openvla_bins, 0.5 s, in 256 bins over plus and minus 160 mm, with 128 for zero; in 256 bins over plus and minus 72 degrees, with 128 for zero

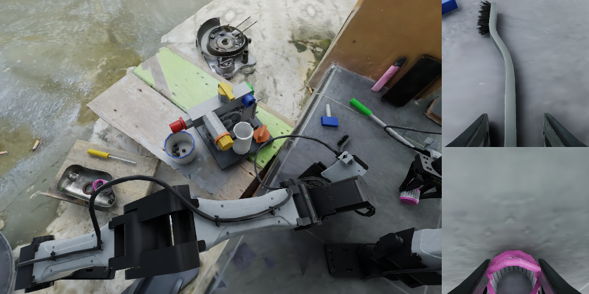R 494 114 535, -20 66 72, 86 47 -19, 35. L 289 72 552, 58 -26 77, 68 68 -28, 41. Camera 692, 0 -39 -92

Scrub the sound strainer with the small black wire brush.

128 128 128 128 128 128 0 128 126 127 129 128 127 0
